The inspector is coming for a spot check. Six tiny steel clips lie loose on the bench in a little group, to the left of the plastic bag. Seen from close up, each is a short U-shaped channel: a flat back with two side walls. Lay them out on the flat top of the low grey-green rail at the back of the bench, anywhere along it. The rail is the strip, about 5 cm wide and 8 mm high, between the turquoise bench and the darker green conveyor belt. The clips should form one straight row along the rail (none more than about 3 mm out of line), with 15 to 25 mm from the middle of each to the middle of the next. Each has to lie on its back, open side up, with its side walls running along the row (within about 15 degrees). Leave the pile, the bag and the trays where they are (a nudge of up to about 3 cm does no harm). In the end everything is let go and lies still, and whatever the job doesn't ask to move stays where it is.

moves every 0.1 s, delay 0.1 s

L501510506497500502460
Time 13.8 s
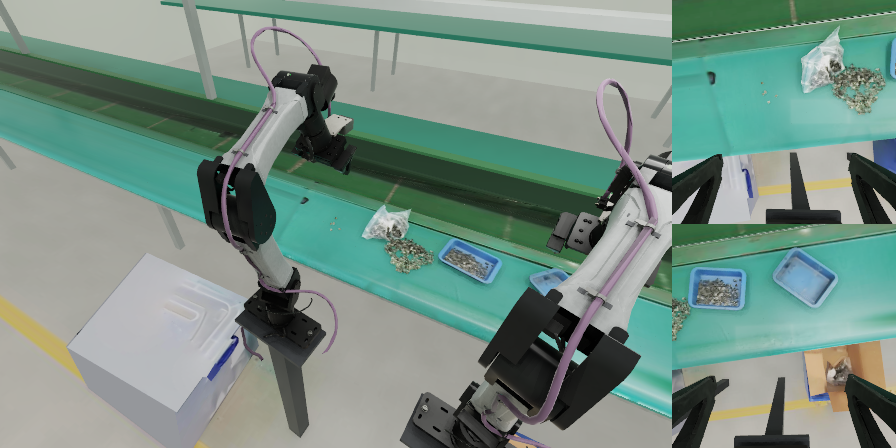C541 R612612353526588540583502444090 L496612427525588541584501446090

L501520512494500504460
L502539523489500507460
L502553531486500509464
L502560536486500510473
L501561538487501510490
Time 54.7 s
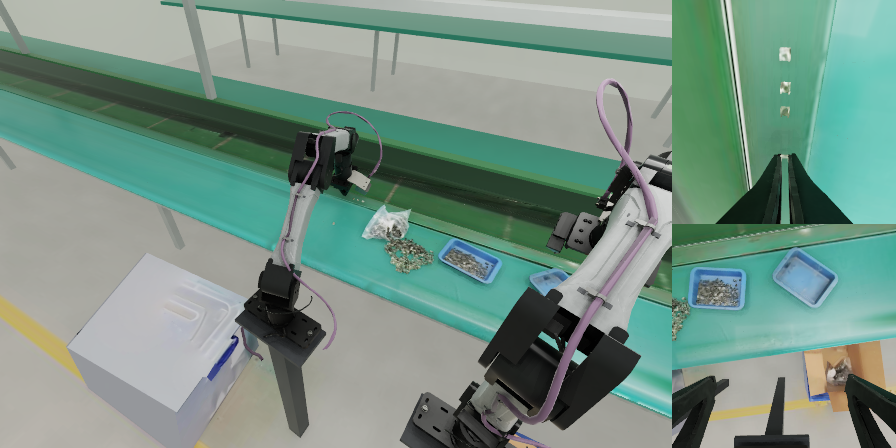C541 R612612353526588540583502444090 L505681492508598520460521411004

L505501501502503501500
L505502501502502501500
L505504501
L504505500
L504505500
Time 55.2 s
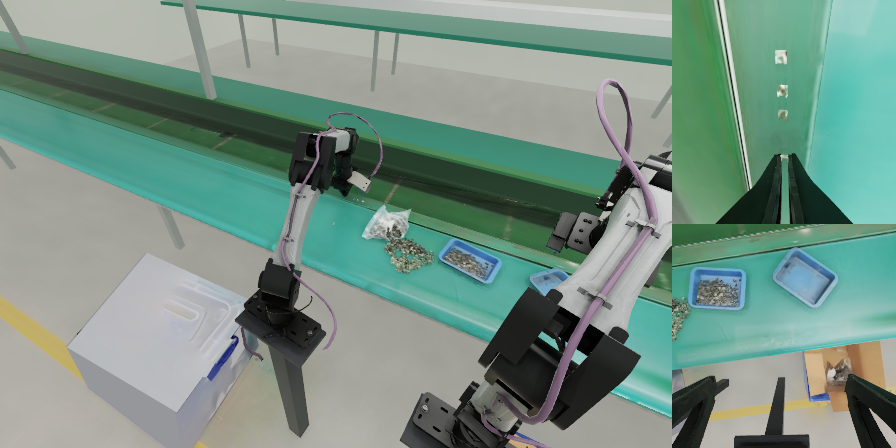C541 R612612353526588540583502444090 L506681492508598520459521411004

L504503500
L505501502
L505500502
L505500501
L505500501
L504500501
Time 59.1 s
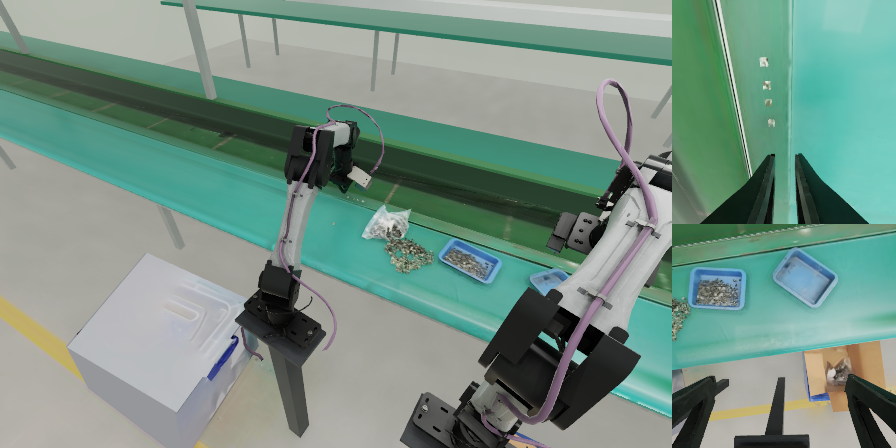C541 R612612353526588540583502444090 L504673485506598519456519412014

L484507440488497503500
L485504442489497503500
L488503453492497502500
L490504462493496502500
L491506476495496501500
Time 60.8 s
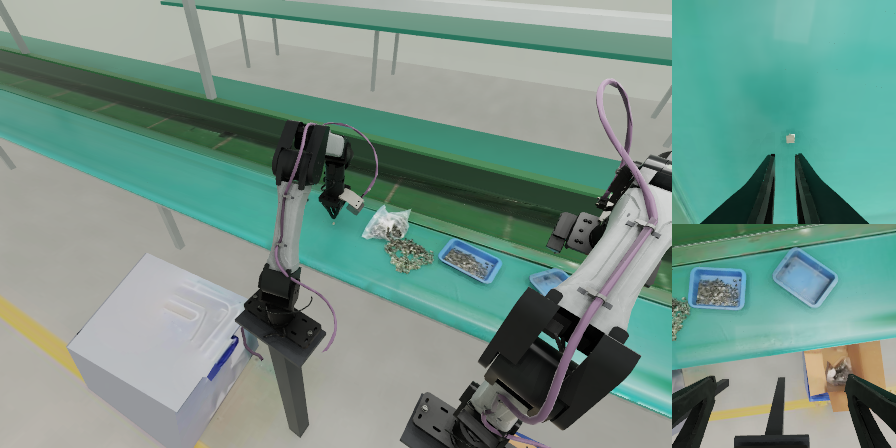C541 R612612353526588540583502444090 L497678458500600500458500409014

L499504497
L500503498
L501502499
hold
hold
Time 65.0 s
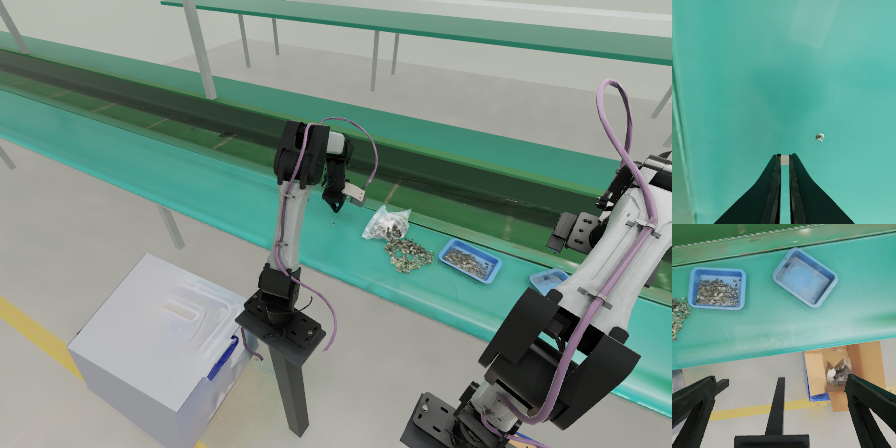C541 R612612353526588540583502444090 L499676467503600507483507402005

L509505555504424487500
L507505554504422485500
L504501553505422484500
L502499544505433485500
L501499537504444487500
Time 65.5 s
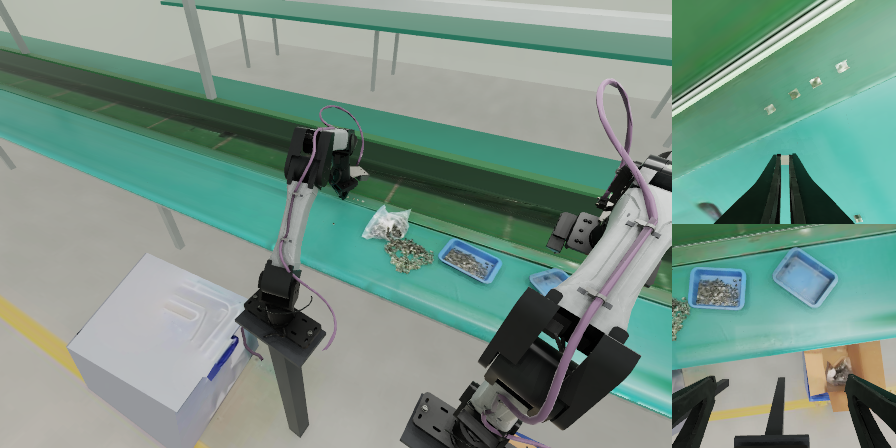C541 R612612353526588540583502444090 L504679486506598517564509423005

L499501524503462491500
L498502518502476495500
L496502511502487498500
L496503511502493499500
L496503509502496500500
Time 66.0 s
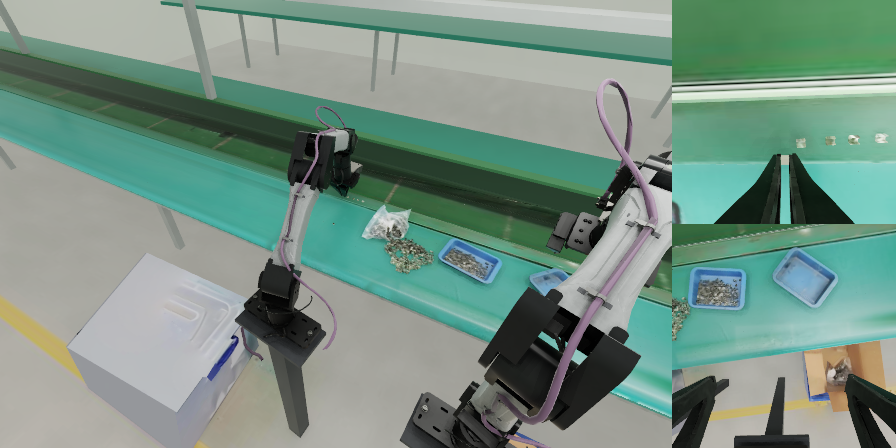C541 R612612353526588540583502444090 L505681491507598520588503453005

L495503509503497500500
L495503510503498500500
L495502510503498500500
L495501509503498500500
L495501509503498500500
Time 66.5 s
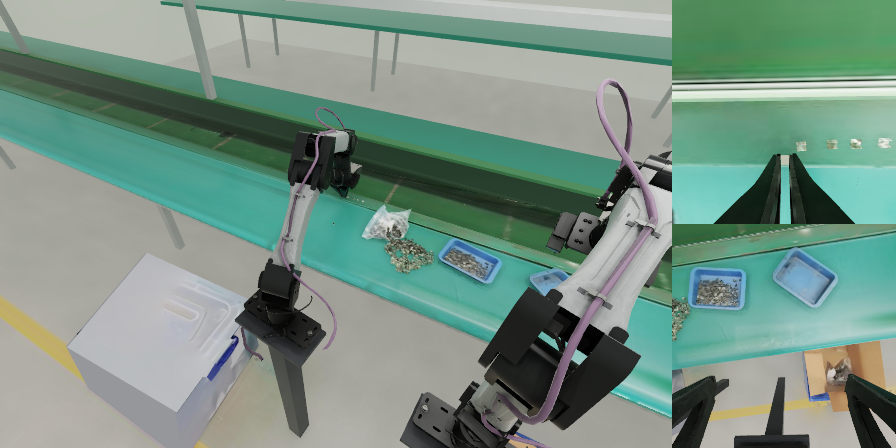C541 R612612353526588540583502444090 L505682491507598519589502455005

L495502509503499501500
L495502508
L495502507
L496501505
L498500504
L499499502
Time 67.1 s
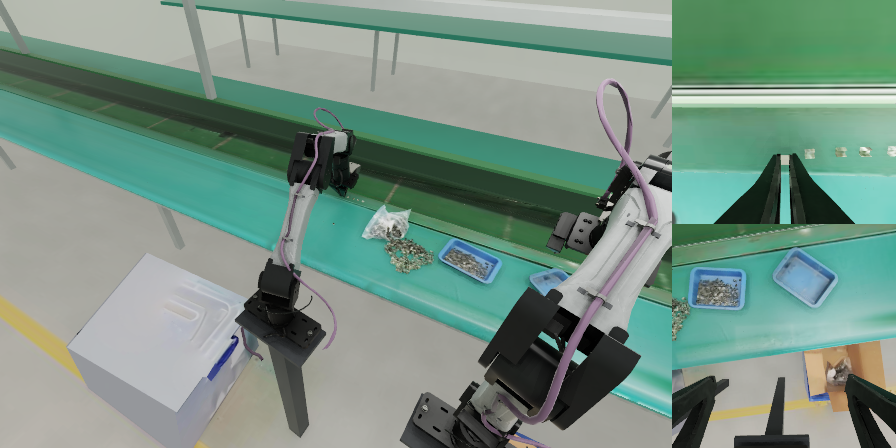C541 R612612353526588540583502444090 L504683493507597521590503456005

hold
L500498501
L500498501
L501498501
L501498501
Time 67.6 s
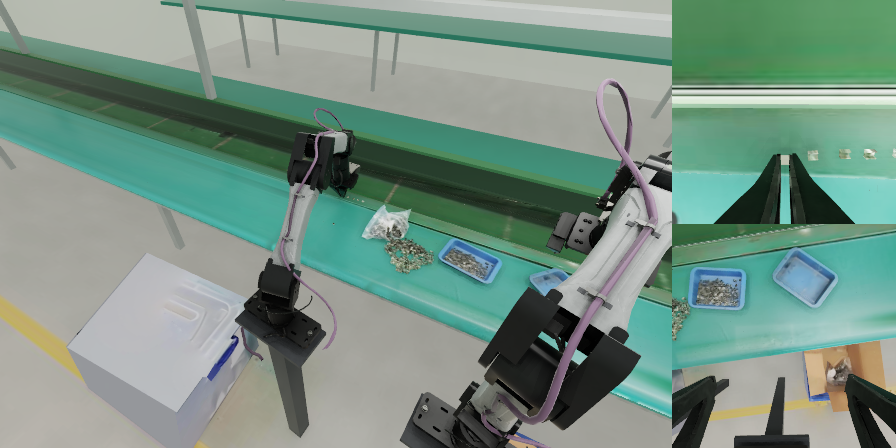C541 R612612353526588540583502444090 L503683493507597521590504456005

L501498501
L501498501
L501498501
L501498501
hold
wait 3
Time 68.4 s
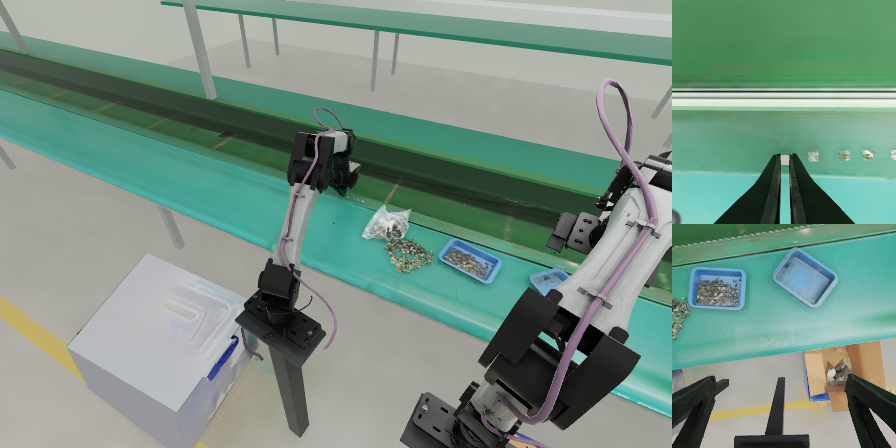C541 R612612353526588540583502444090 L504682493507597522590504456005

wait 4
L500500499499500500514
L500500499499500500509
hold
L500502498
L500502498
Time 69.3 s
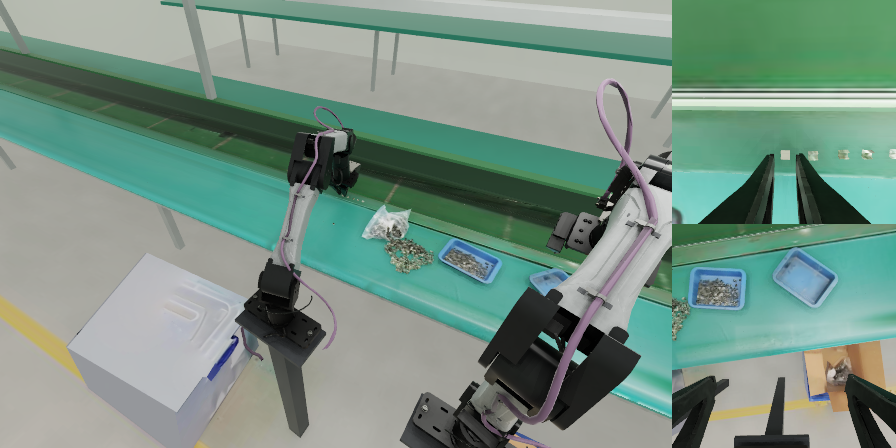C541 R612612353526588540583502444090 L504682493507597522590504456015

L500502499
L500502499
L500489500501500499500
L501476501503500499500
L499471494502500499500
L498467488501501500500
L496469474499501501500
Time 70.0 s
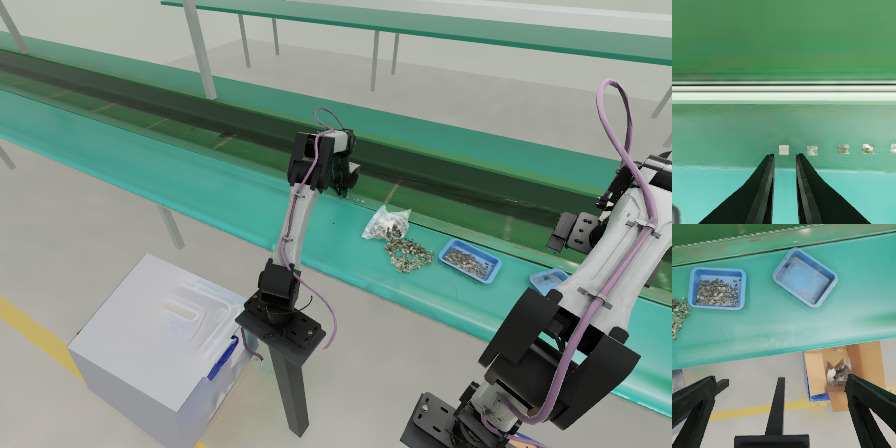C541 R612612353526588540583502444090 L503682492506598520590503456015

L494473461496502501500
L490481449493503502500
L490486443492503503500
L490490442492504503500
L490490443493504502500
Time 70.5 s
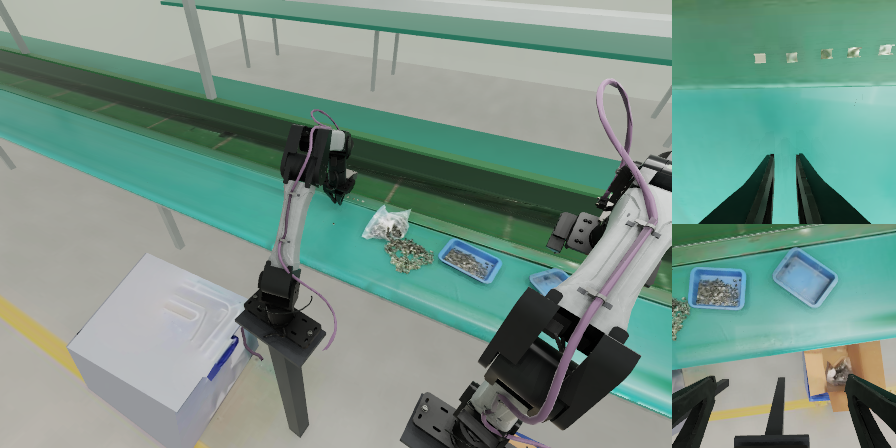C541 R612612353526588540583502444090 L499680474503600508589501454015

L492490455496503501500
L493490465497502501500
L497492481
L499495490
L500496496502501499500
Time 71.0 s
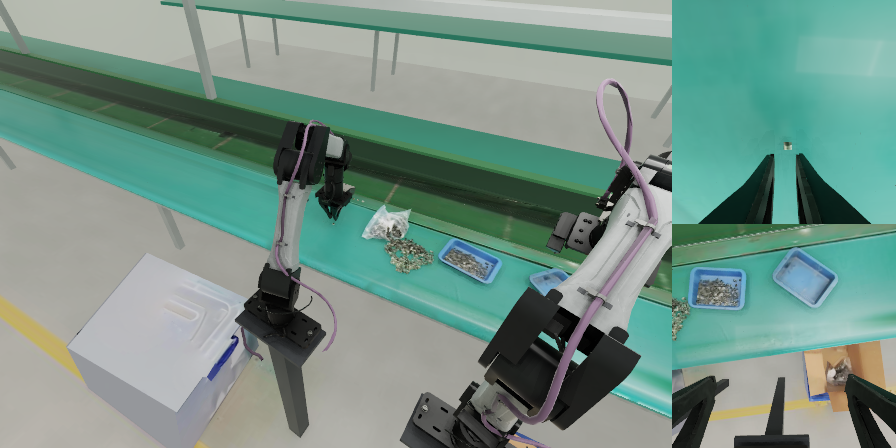C541 R612612353526588540583502444090 L496681458500600497587499451015

L501496498
L501494500
L501495499
L501493499
L501492499
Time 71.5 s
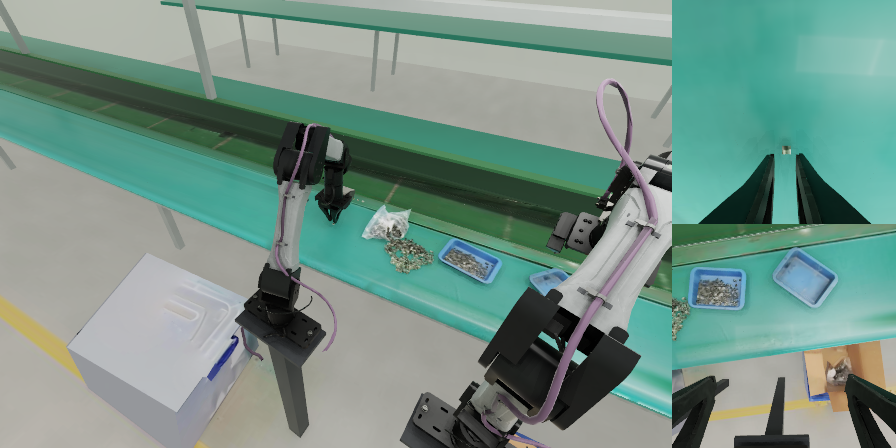C541 R612612353526588540583502444090 L496683457500600497587499451015

L501492499
L501492499
L501492498
L501491499
L501491501
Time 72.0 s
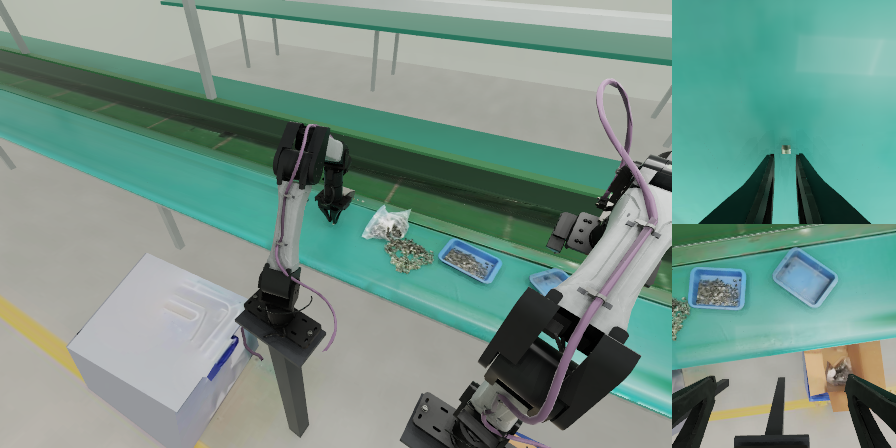C541 R612612353526588540583502444090 L496683457500600498587499451015

L502494501
hold
hold
hold
hold
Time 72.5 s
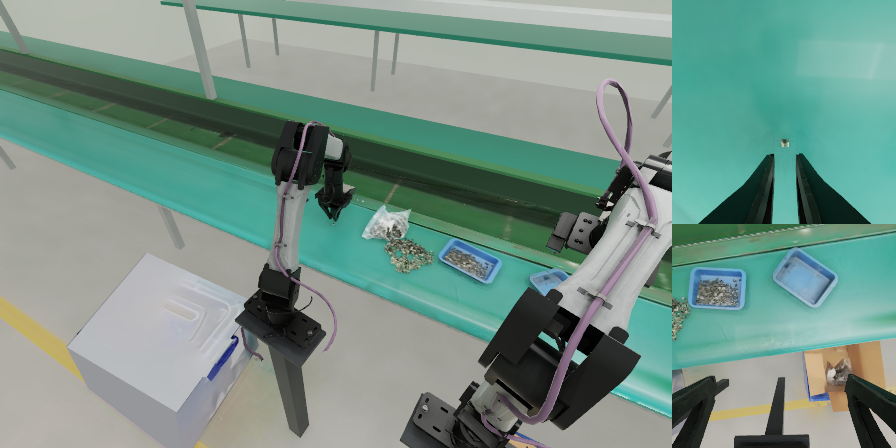C541 R612612353526588540583502444090 L496680457501600500587500450015

hold
L500505500499499501500
L500509500
L500511500
L500514500
L499516499
L499518499
L499517499498498501500
L499515499498498501500
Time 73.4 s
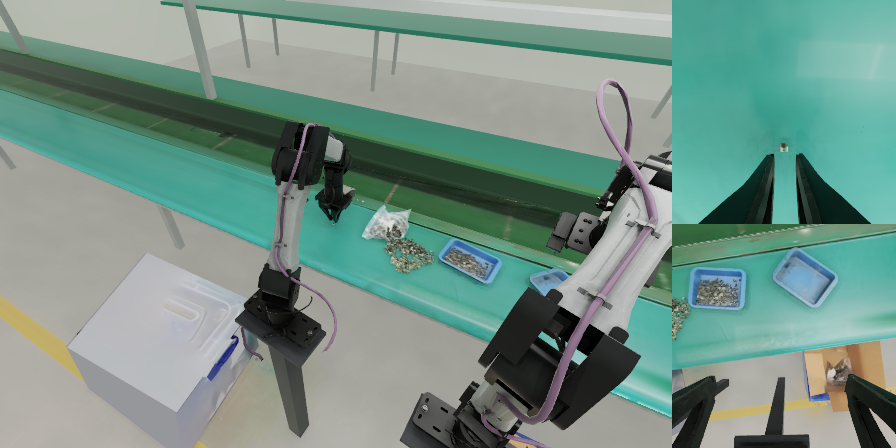C541 R612612353526588540583502444090 L496682457501600501587500450015

L499514499497498501500
L498513498497498501500
L498513497497498501500
L498512498497498501500
L498510497497498501500
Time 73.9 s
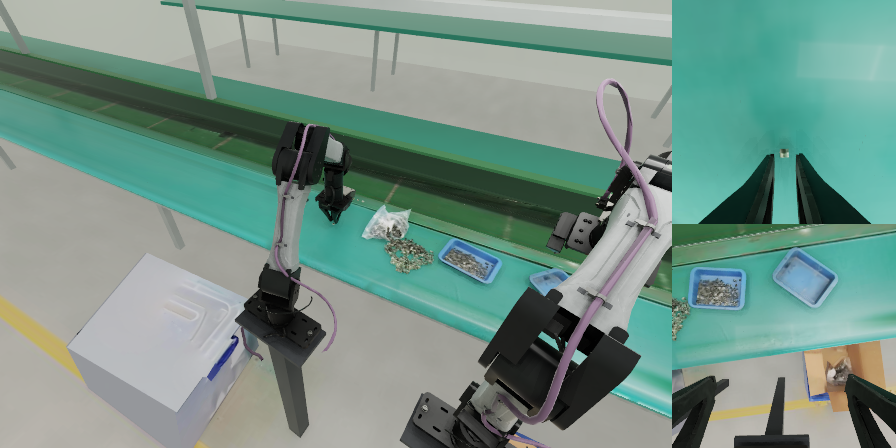C541 R612612353526588540583502444090 L496683457501600501587500451015

L499507498
hold
hold
hold
L500501501500500500491
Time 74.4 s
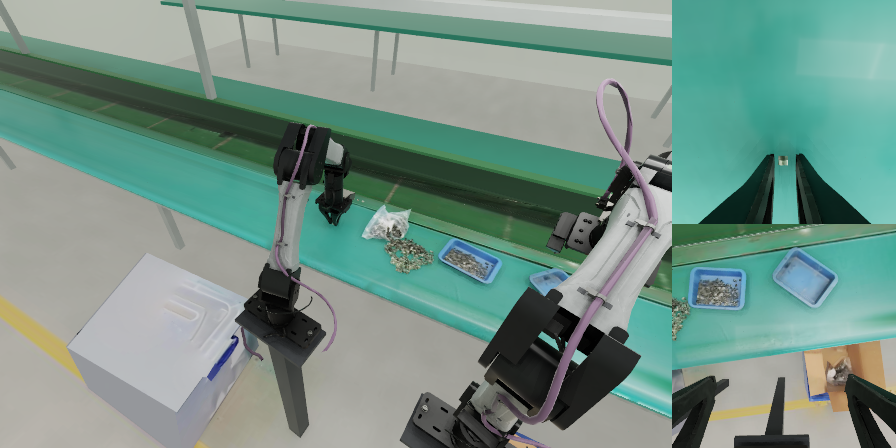C541 R612612353526588540583502444090 L496685457500600499588499452015

L500501500500500500491
hold
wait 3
L501488503501501500507
L502476507503501499500
L504471518505500498500
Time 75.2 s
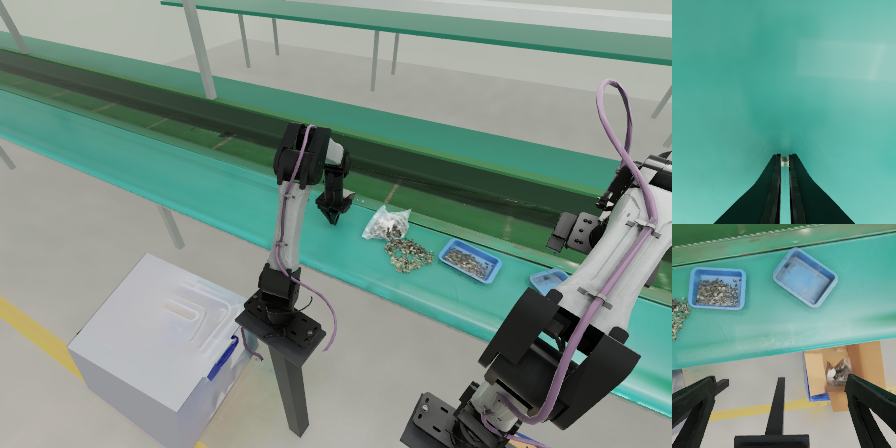C541 R612612353526588540583502444090 L496685457500600499588500452005

L506468529508500497500
L507474543509499497500
L506484550509499497500
L503494557508498498500
L500497559509498498500
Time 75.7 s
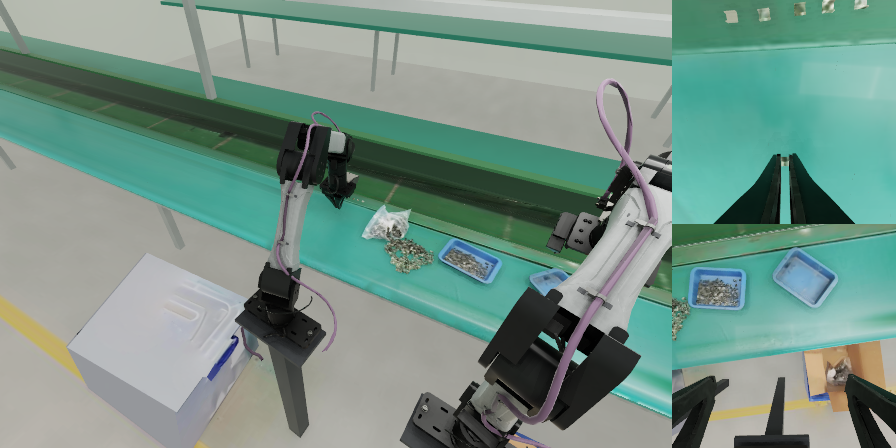C541 R612612353526588540583502444090 L500678472504599510588502453005

L498495558510498498500
L498493554510498498500
L497492543509499498500
L496494534507500499500
L495496519504500500500
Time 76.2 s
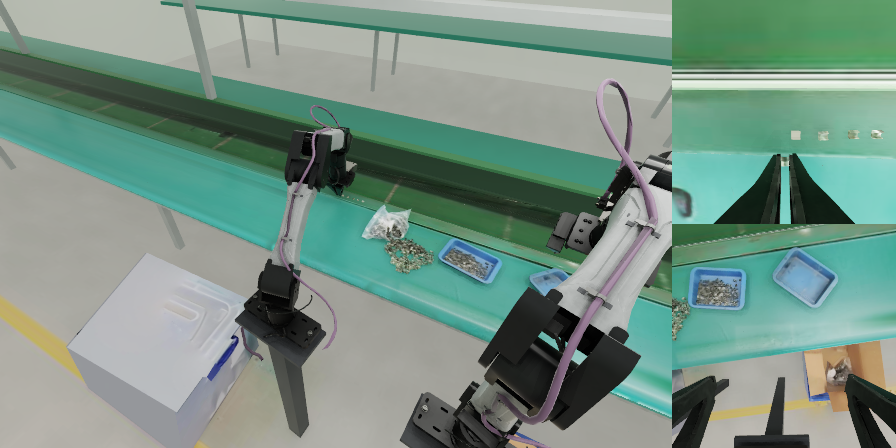C541 R612612353526588540583502444090 L500681492506598520590504457005

L496496512503501500500
L496497505
L497497505
L497498505
L497500504501501501500
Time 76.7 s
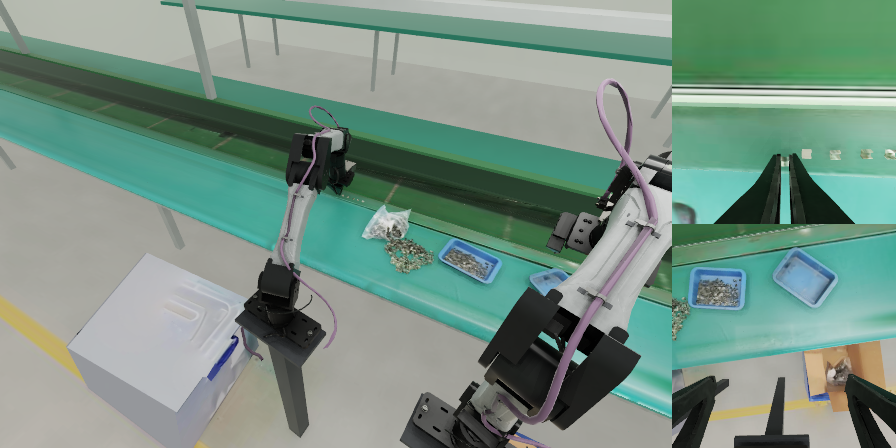C541 R612612353526588540583502444090 L500682495506598521590504457005

L497501504
L496500504
L497497504
L497497504
L497497504
L497498504
L497497504
